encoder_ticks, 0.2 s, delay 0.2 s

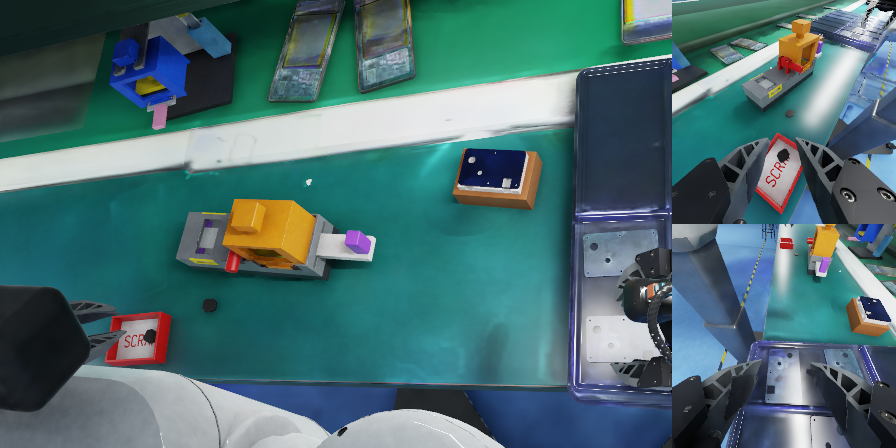R joints -8 8 -32 -118 27 -15 46, 208 -225 61, 0 71 -71, 100 5 6, 60. L joints 25 32 26 -107 -47 -25 -41, 175 390 78, 48 -57 -67, -77 -64 0, 31. Camera 19 -339 817, 32 48 -82, 17 -88 -45
1957,2140,1682,711,2352,1879,2574,60,2338,2418,2346,832,1514,1761,1583,31

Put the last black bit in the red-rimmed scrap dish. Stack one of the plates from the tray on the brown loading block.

1957,2140,1681,711,2351,1878,2574,61,2297,2321,2421,774,1555,1834,1734,31
